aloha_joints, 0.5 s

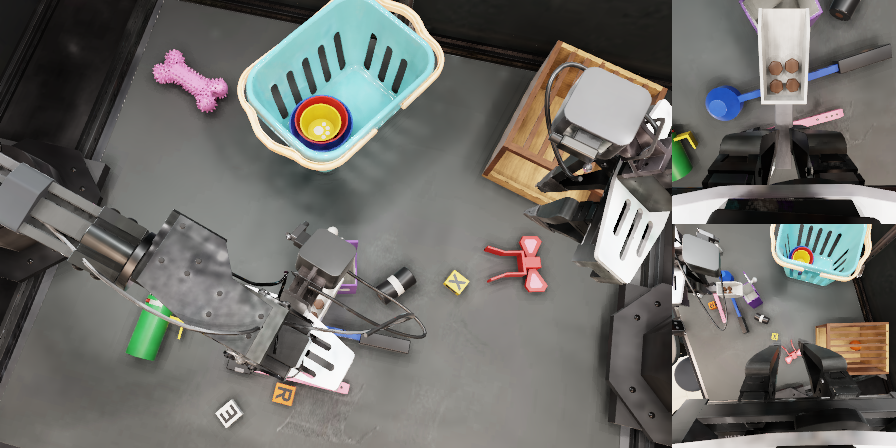R joints -15 -32 32 -1 60 0, 85 -179 251, 14 48 -86, 97 -26 1, 33. L joints -13 20 0 1 71 -87, -100 40 100, 0 0 -100, -28 -96 0, 15. Camera -115 -29 700, 28 8 -96, 24 -97 -1
[-0.231, 0.351, -0.002, 0.014, 1.245, -1.525, 0.22, -0.264, -0.553, 0.557, -0.024, 1.048, 0.004, 0.47]

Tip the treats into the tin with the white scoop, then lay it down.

[-0.095, 0.355, -0.048, -0.244, 1.335, -1.324, 0.00, -0.264, -0.553, 0.557, -0.024, 1.048, 0.004, 0.48]
